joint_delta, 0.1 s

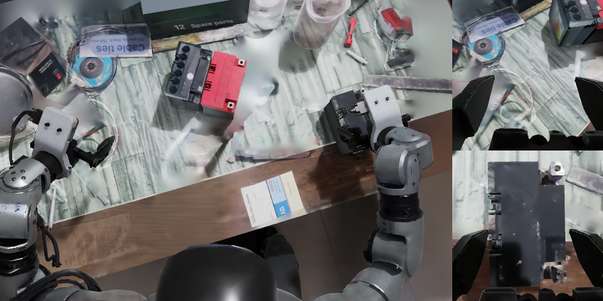R joints -45 -43 1 5 -6 77 58, 339 -254 79, 46 17 -87, 33 -94 -1, 82. L joints -16 65 31 -24 -50 77 -30, 287 255 157, 68 -31 -67, -40 -91 1, 82. Camera 141 8 861, 17 0 -99, 4 -100 0

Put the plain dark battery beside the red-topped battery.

R490529506546493462477496 L500500500500500500500499
